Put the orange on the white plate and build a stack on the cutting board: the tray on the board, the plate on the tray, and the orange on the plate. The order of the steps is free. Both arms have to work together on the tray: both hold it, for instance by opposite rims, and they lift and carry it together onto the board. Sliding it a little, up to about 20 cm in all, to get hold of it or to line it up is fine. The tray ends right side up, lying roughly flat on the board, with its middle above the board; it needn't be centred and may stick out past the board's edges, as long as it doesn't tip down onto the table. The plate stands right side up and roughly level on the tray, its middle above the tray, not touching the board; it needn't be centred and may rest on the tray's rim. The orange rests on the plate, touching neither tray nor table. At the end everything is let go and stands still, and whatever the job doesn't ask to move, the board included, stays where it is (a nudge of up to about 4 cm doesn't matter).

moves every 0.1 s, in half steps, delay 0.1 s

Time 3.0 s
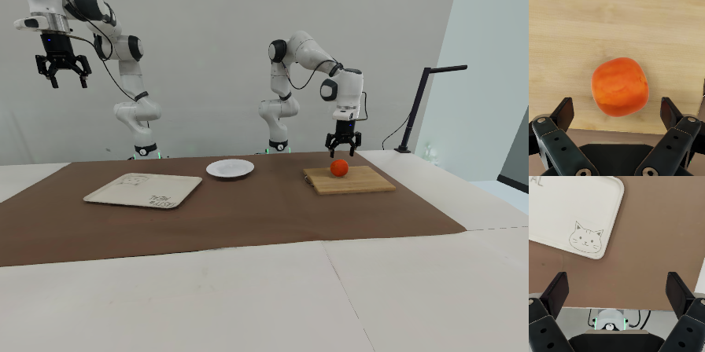C523 R329515475500600499401499485088e318471592 L581587500500600500402500482087e530476599

L494494503
L494510503
L493528501
L493548501
L494564500
L497572497
L499574493
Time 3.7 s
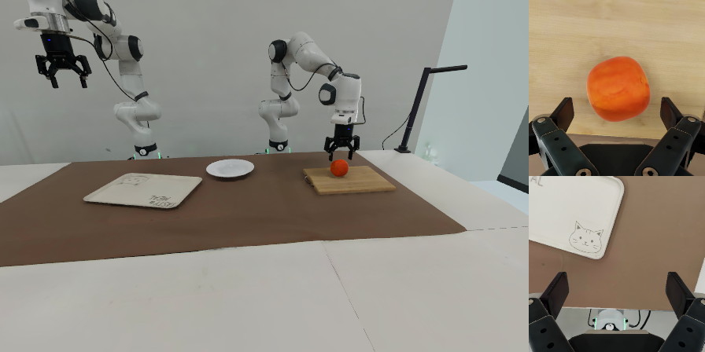C523 R329515475500600499401499485088e318471592 L580593501500600499402500482087e530477598

L500562492
L501548490
L501530490
L500516492
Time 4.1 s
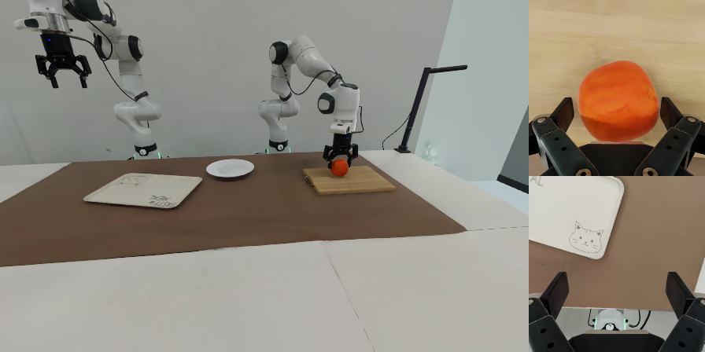C523 R329515475500600499401499485088e318471592 L580601501500600500402500481087e531478594

L500508492500502500460
L500504492500502500460
L500506492500500500460
L500506494501500499460
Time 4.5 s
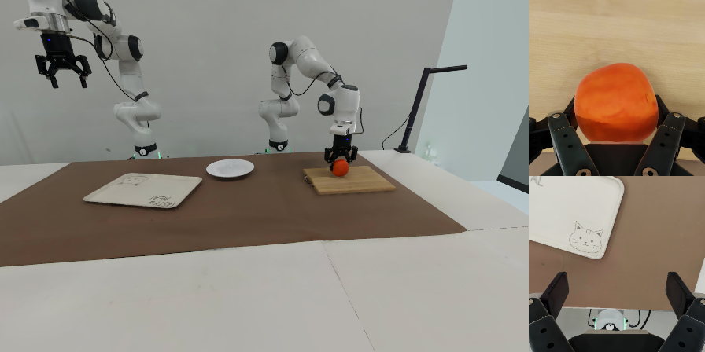C523 R329515475500600499401499485088e318471592 L580602501500600499402500482069e531479594

L500508494503500500460
L500508494503500500460
L500508494503500500460
L500508494
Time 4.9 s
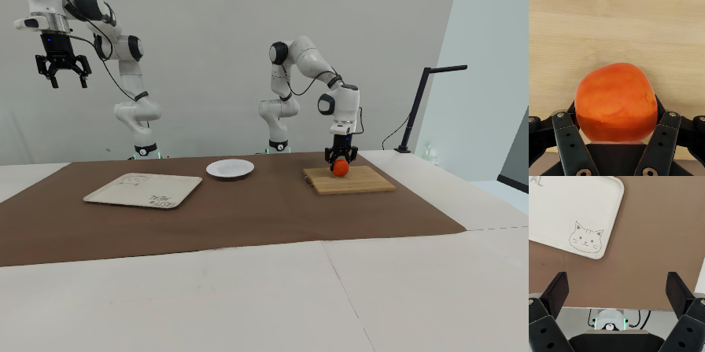C523 R329515475500600499401499485088e318471592 L580602501500600499402500482066e531479594

L500508494
L500508494
L500508494
L500506494
L500506494
L499480496
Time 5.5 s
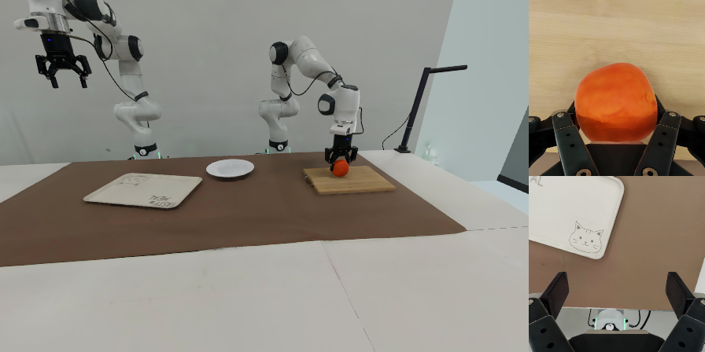C523 R329515475500600499401499485088e318471592 L580602501500600499402500482066e531479594

L497454494
L476426499501502499490
L456402505501504499490
L414410519500506497490
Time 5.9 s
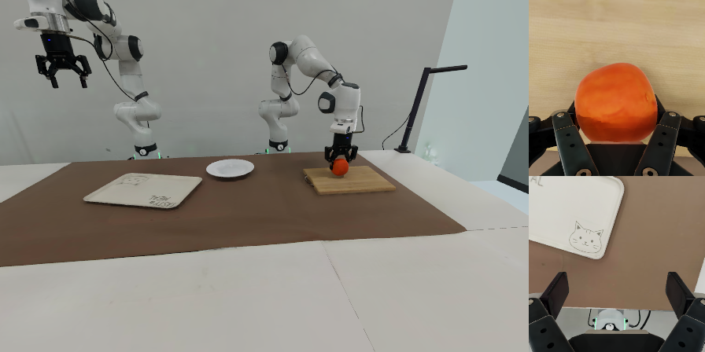C523 R329515475500600499401499485088e318471592 L578599499499600500401499483066e531478594

L380426531499508496490
L355450542500510494490
L341470554500510494490
L341480560500510494490
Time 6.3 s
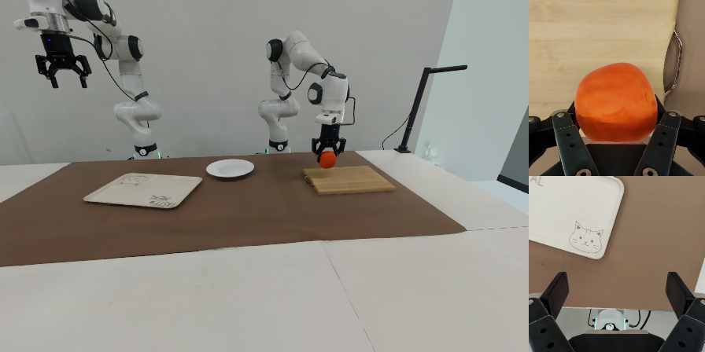C523 R329515475500600499401499485088e318471592 L561591499497600500401497489066e527475601

L348482558499510493490
L353480555497510492490
L356480552494510492490
L356480550494510492490
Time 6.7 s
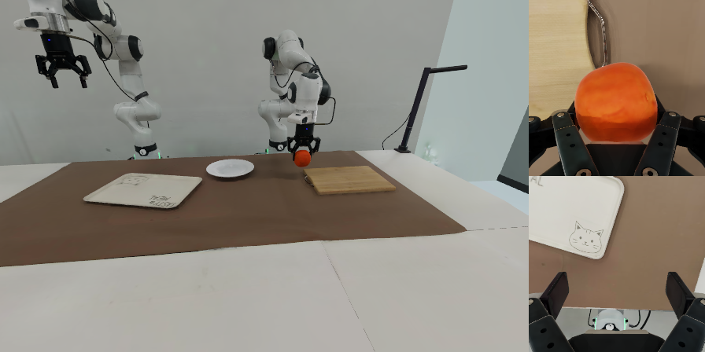C523 R329515475500600499401499485088e318471592 L535591504496600503400497496066e522472609

L358482548494510492490
L359482547494510492490
L362482544493510493490
L362482541493510493490
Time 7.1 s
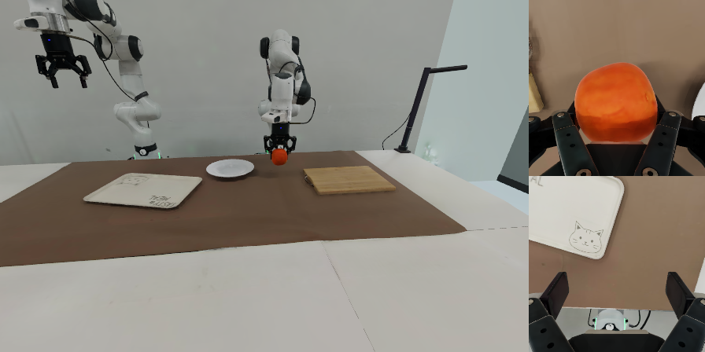C523 R329515475500600499401499485088e318471592 L511591509497600503400497503066e518471614

L362482541493510496490
L360482540493510496490
L360482537493510496490
L359482535493508496490
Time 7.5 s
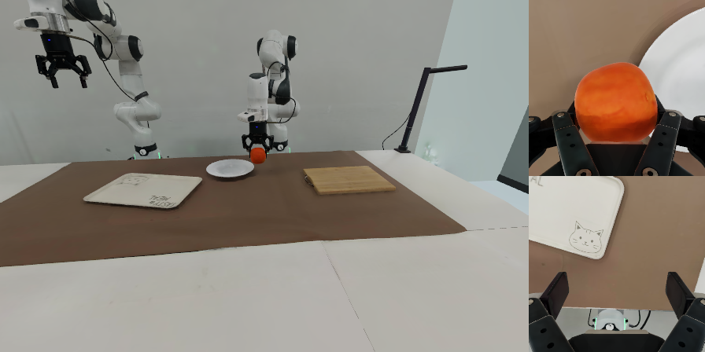C523 R329515475500600499401499485088e318471592 L487591514499600503401498511066e515471615

L356482530494508497490
L369504523494506497490
L380530514496506499490
L419558502
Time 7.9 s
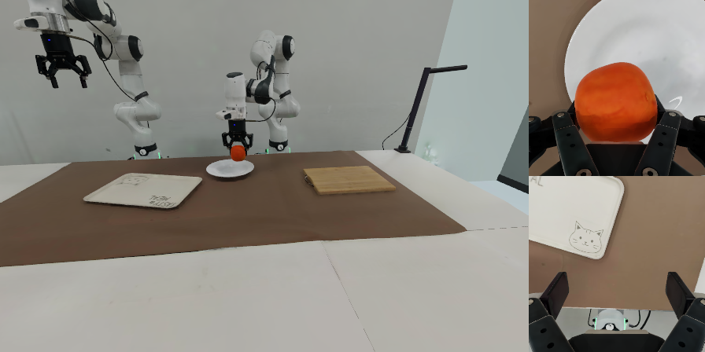C523 R329515475500600499401499485088e318471592 L465590520499600502402499518066e512472615

L456578493
L486572486
L501560484496498496490
L506532486494498494490
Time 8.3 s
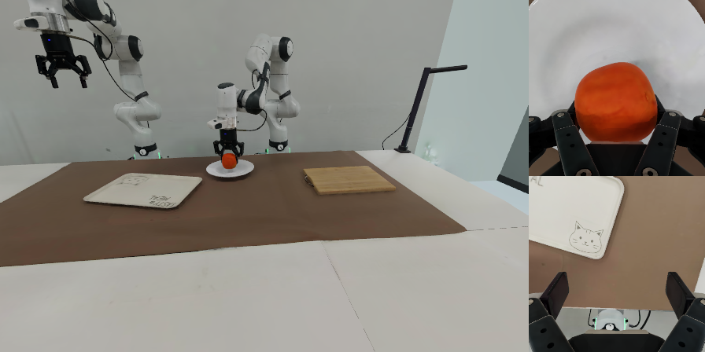C523 R329515475500600499401499485088e318471592 L456601521498600503402497520066e509473608

L508508489491498494490
L508500489491496494490
L508500489491496494490
L508500489493498496490
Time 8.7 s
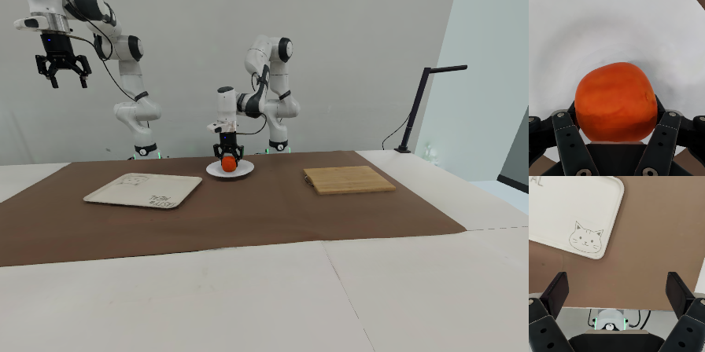C523 R329515475500600499401499485088e318471592 L456604521498600504402497519066e508474605

L508500489493498496490
L508500489493498496490
L510500490493498496490
L510500490493498496490
L510500490493498496490
L510500490493498496490
L510500490493498496490
L508500491493498496490
